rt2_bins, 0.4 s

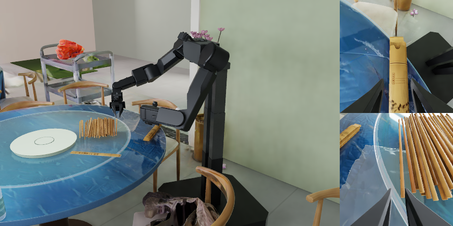R 556 -273 66, 14 80 -58, 98 -18 -1, 20. L 352 -111 45, -37 -54 -76, -83 56 0, 42. Base. Camera 859 1729 813, -29 -89 -34, -95 31 0

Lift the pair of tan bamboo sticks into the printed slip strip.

0 128 128 128 128 128 128 203 129 129 128 129 127 127 149 128 128 128
